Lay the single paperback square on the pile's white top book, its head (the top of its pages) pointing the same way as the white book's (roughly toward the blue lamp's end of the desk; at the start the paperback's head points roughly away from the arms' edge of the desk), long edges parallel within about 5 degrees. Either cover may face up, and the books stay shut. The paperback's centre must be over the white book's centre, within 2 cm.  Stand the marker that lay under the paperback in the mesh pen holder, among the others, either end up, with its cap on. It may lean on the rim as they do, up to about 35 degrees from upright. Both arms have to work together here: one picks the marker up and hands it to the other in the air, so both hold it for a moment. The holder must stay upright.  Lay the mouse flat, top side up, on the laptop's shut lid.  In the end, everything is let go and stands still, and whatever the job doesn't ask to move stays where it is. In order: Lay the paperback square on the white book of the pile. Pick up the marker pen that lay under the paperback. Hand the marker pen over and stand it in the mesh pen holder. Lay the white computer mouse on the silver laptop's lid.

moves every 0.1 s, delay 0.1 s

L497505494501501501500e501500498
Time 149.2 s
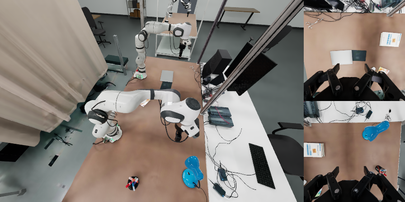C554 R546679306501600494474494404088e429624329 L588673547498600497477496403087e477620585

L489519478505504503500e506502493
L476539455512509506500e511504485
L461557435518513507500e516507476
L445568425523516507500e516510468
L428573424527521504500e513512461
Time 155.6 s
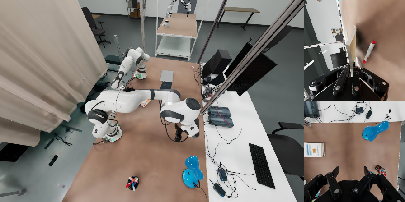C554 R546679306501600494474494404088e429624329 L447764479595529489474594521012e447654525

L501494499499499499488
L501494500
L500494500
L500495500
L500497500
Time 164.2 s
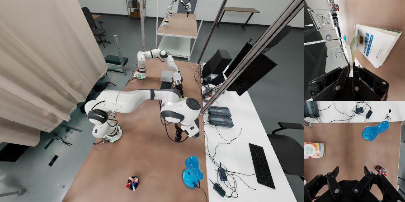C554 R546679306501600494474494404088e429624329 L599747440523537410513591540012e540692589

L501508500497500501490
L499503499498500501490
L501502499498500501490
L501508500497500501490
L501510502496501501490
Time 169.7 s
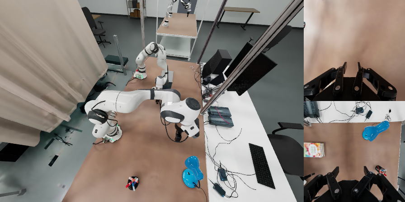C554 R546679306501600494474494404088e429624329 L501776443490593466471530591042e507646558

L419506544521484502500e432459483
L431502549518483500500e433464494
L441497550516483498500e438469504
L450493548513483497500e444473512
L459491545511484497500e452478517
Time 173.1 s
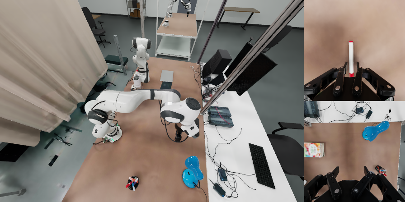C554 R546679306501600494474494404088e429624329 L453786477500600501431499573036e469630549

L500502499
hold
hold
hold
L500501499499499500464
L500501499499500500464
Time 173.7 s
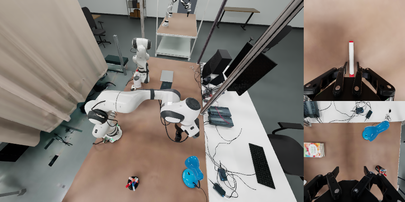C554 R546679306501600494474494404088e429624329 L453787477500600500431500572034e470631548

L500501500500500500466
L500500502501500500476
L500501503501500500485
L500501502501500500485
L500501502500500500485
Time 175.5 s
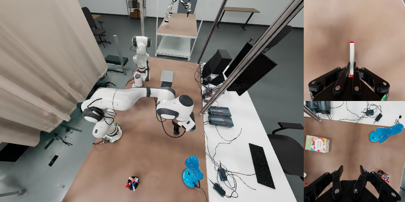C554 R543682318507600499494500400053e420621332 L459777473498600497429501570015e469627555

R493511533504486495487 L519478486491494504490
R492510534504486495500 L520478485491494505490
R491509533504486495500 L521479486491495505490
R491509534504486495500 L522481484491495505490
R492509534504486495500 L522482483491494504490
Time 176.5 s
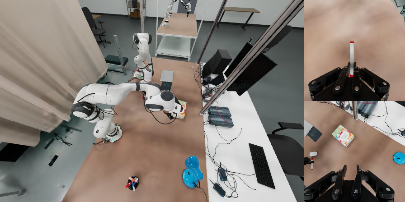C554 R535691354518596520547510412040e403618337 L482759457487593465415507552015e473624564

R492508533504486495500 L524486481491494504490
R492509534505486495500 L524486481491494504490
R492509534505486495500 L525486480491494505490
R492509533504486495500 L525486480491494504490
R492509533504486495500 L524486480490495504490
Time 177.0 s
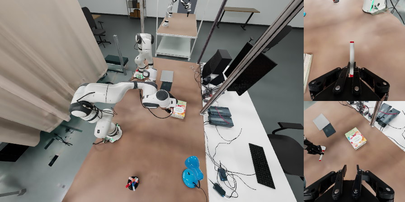C554 R531696371519593532569511428040e400618337 L495752448485585450409507540015e481626565

R492509534504486495500 L524486481490495504490
R492510533504486495500 L525486481491494504490
R493510533504486495500 L526486481491494504490
R493511534504486496500 L524486481491494504490
R495512533504486496500 L525486482490494504490
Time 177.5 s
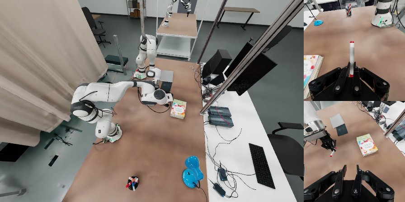C554 R527701388516589543586508450040e401618338 L508746439485575436404505529015e494630566

R495512533504486495500 L526485481491494504490
R495513532505486495500 L525484482491494504490
R494515532504486495500 L524484482491494504490
R497517531504486495500 L522485484492494503490
R498519531504486495500 L521487486493495503490
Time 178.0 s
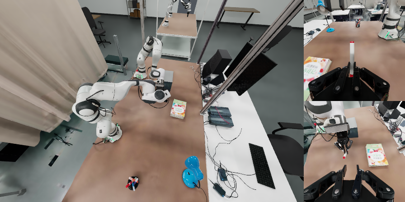C554 R523708405511584552597503475040e406618339 L520739430487563424402501518015e508639570

R500521525504490497500 L516487489494496502490
R502520518502494498500 L511489492495497501490
R503516513501496498500 L509493494497498501490
R501508509 L506495496
R501506507 L503496498
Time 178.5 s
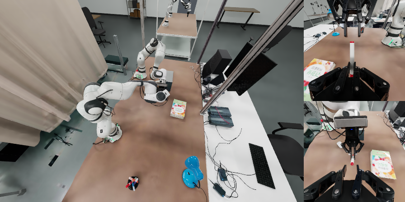C554 R524717414507582556599500487040e413620341 L526735427489557419401499513015e517645572

R501508506 Le502502501
R501510507 Le502502501
R502509506 L501499500
R501506504 L502498501
R501505505 L501497500
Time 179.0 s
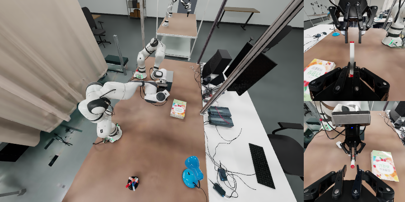C554 R524720417507582556599500487040e416620342 L526736426489558419401499513015e517646572

R501506505
R501507505
R501504503
R501501502
hold
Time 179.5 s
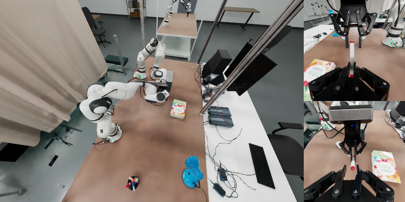C554 R524723418507582556599500487040e417621343 L526735427489558419401499513015e517645572

hold
hold
hold
R500501500500500500460 Le504504501
R500501500500500500460 Le504504501
R500501500500500500463
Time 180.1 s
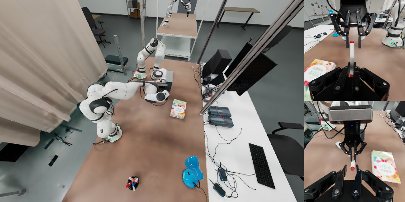C554 R524723418507582557599500487026e417621343 L526735427489558419401500513015e517646572

R500501501500500500474
R499500501500499501484 L502499498
R499500501500499501486 L502499498
R498500501500500501486 L502499498
R498501501500500500486
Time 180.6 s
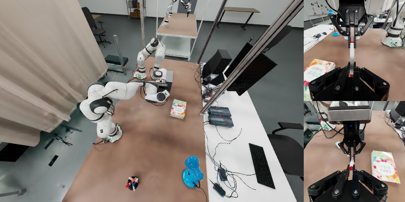C554 R525723418507582557599500487014e418621343 L526735427489558419401499513015e518646573

R498501502
R498500502
R498500502
R498500502
R498500502
R498500502
R498500501
R498500501
R498500501
R498500502 L501498500499499500540
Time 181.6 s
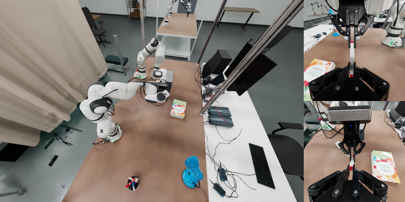C554 R525723418508582556599500487014e418621343 L526736427489558419401500513015e518646574

R498500502 L501498501499499500540
R498500502 L499496514499500500540
L495496528500501500540
R502499497 L489500538505498501540
R503498497 L483506538511495502540
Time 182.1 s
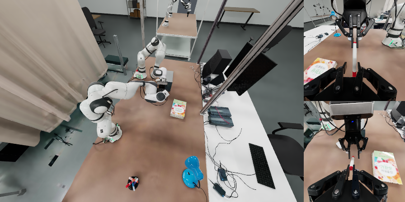C554 R524723419507582557599501487014e417621343 L526734435491558419401499510051e514643577

R502499499 L479508532514494502531
L478508531514494502522
L482515533513494503512
L484517534513494503500
L482516532514494502500
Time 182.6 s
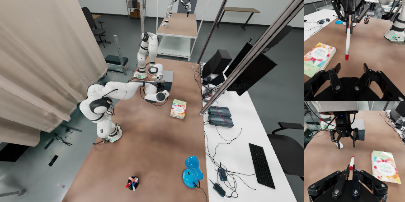C554 R524723419507582557599500487014e417621343 L518738449497574433400494497081e487626576

L481516533514493502500
L481517532514493502500
L483519533514493503500
L484519532514493503500
L484518533514493503500
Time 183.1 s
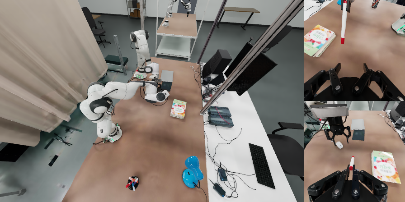C554 R524723419507582557599500487014e417621343 L509744463502587452402492483081e457621571

L483519533514493502500
L483519533514493502500
L484520533514493502500
L485519533514493503500
L486520533514493503500
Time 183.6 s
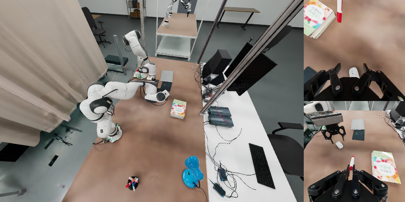C554 R524723419507582557599500487014e417621343 L500752477503596473405494469081e436624569

L486520532514493502500
L486521533514492502500
L487521533514492502500
L494514522509495502500
L496513520507497501500
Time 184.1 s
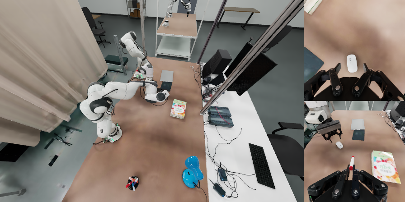C554 R524723419507582557599500487014e417621343 L493759489501600493409498458081e426628568

L495513521507497502500
L493516524507496501500
L497510516504497500500
L499510515
L499510514
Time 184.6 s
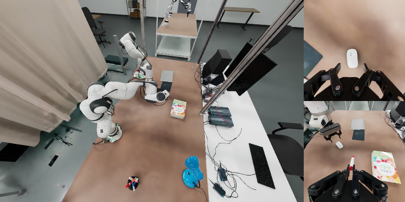C554 R524723419507582557599500487014e417621343 L491763494500600499411500454081e424629567

L499511515
L498510513
L498509513
L499509513
L498509513
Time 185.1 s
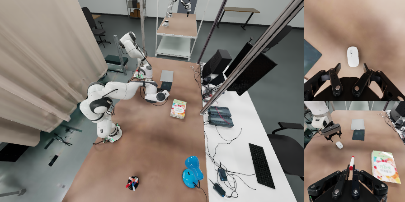C554 R524723419507582557599500487014e417621343 L491766498501600499411500454081e425629567

L499508511
L499506509
L500505508
L500504507
L500504507
L500504507
L500504507
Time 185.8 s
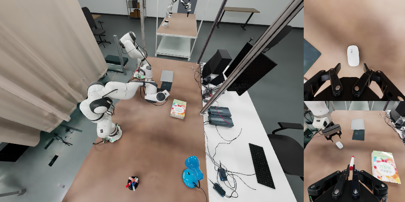C554 R524723419507582557599500487014e417621343 L490767499501600499411500454081e425629567

L500503505
L500502502
hold
hold
hold
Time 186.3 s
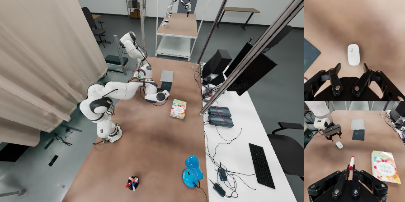C554 R524723419507582557599500487014e418621343 L490768501500600500411500454081e425629567

hold
R504500490e500500498
R518501461497503499490e501500494
R533502419494506498490e501499488
R539501378490508497490e500499483
R531500347488510498490e497498479
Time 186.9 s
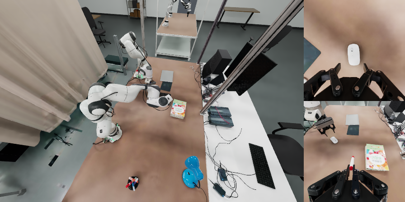C554 R537724388515586548598495478014e418621339 L490768501500600500411500454081e425629567

R514500323486512500490e493498477
R501501393491507501490e495499487
R485501385491508503490e494499488
R465500353487512505490e490499486
R465500366490510504490e490499486
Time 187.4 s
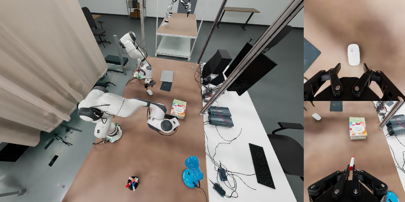C554 R537725311520595523591490460014e415620330 L490768501500600500411500454081e425629567

R444496382493508506490e487498489
R431498387489512508490e487499492
R433502391491511507490e489499491
R420496408496508506490e486499493
R422495430494510509490e487499496
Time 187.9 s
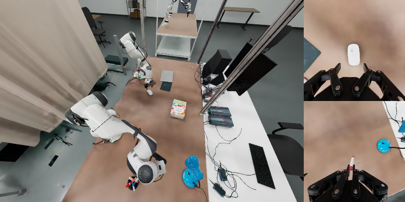C554 R506724256513599508584494446014e409620323 L490768501500600500411500454081e425629567

R425499432495509508490e490499495
R431496450498506505490e489499497
R452496472498506506490e493499500
R442498466498506506490e493500498
R473497486e496500500
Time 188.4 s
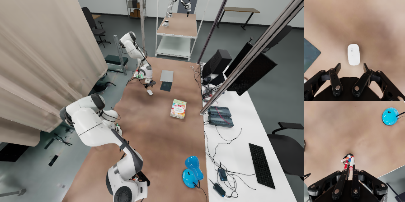C554 R466723224500600500574500433014e405619322 L490768501500600500411500454081e425629567

R506499506
R505501505
R496501498
hold
R502500502
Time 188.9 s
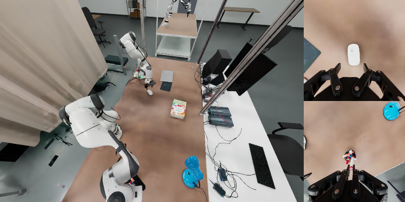C554 R467722226499600500575500434014e404619322 L490768501500600500411500454081e425629567

hold
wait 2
R497508497 L501506495
R496516493 L502512490500498500500
R497526493 L503517489500497500500
R500530496 L503517492500497500500
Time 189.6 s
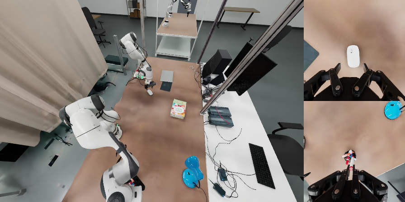C554 R466728224500600500575500434014e406620320 L491772498500600500412500452081e428629563

R501530500 L501517496
R501528500 L500517496500498500500
R501527499 L501516497
R501526499 L502516498
R500516499 L501510499
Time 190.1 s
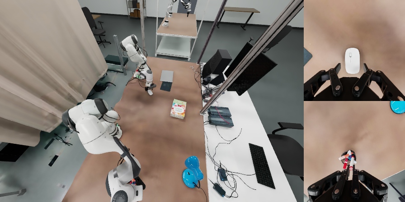C554 R466743224500600500575500434014e411621316 L491781497500600500414500449081e431632555

R500512499 L500508499
R500511500 L500507499
R500516500 L501509499
R501512499 L502506499
R501507499 L501505499
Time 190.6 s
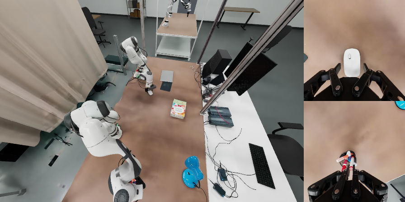C554 R466749224500600500575500434014e414622314 L491784496500600500414500449081e431634551

R501505500 L501504500
R501508500 L501505500
R501509499 L501505499
R501508500 L500505499
R501507500 L501505500
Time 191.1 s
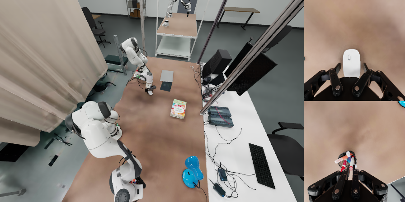C554 R466753224500600500575500434014e415623312 L491786496500600500414500449081e430636549

R501505500 L501503500
R501503499 L501502500
hold
hold
hold
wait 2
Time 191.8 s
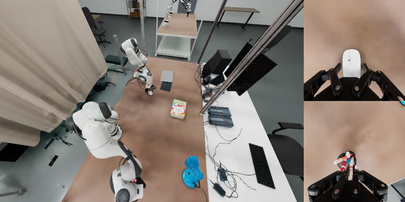C554 R466754224500600500575500434014e416623312 L491787496500600500414500450081e430636548

hold
hold
hold
R500499500500500500520 L500499500500500500460
R500499500500500500520 L500499500500500500460
R500499501500500500520 L500499500500500500460
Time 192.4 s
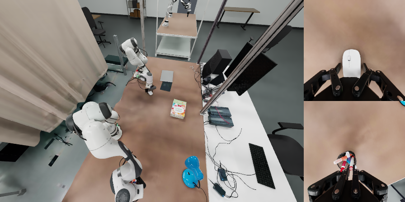C554 R467754224500600500575500434023e416623312 L491787496500600500414500450069e430636548

R499500501500500500511 L500499500500500500460
L500499500500500500460
L500500500500500500460
L500500500500500500460
L500500500500500500460
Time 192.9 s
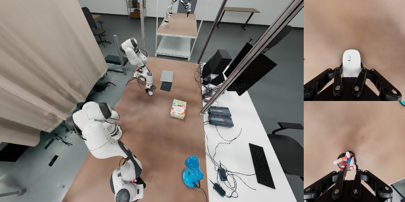C554 R466754224500600500575500434034e415623312 L491787496500600500414500450058e431636549

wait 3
R500490500 L507489507500497500490
R500480500 L513479514500495500490
R500467501 L517477522500494501490
R499464501 L518482525500495501490
R499479500 L512492515
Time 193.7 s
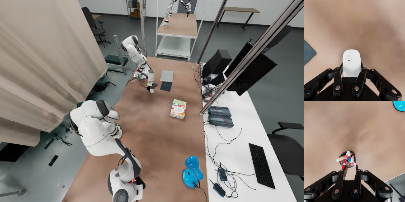C554 R467743224501600499575499434034e412621315 L499779504500600500418500443058e433631554

R499480500 L511493514500497500490
R500475500 L516492518500495500490
R500466500 L525491528500494500490
R499469502 L523492526500495501490
R499488501 L522494524500495500490
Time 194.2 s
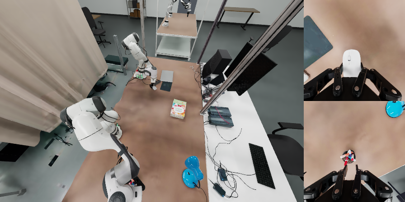C554 R466729224501600499575499434034e407620319 L508776514500600500423500436058e436628558

L522494524500495500490
R501502500 L522495525500495500490
L523495525500495500490
L524497526500495500490
L524497526500495500490
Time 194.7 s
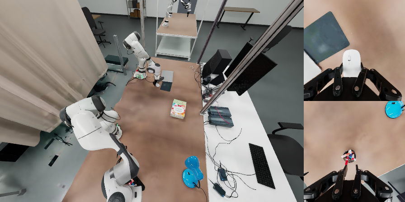C554 R466729224500600500575500434034e406620320 L519773527500600500430500429058e440627559

L524498526500495500490
L524498525500495500490
L524499525500495501490
L524500525500495500490
L524500524500495500490
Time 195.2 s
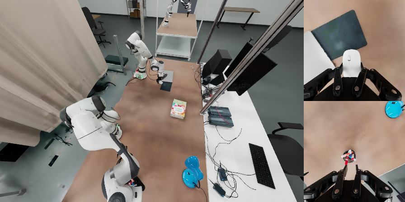C554 R466729224500600500575500434034e406620320 L532772541500600500438500422058e448626558

L524500524500495500490
L525501524500495500490
L525502524499495500490
L524503524500495500490
L524503524500495500490
